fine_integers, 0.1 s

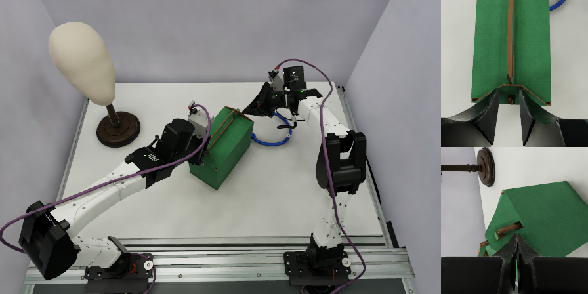R 476 -101 182, 39 75 -53, 0 -58 -82, 0. L 305 46 208, 69 -47 -55, -56 -83 2, 25. Camera -154 3 952, 53 -1 -85, -1 -100 1
47596,-10104,18166,-21526,2275,-4432,0,30546,4645,20753,24275,-7242,13073,2541

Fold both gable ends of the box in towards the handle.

46368,-9548,18784,-21448,2202,-4153,0,30538,4652,20741,24281,-7242,13067,2606
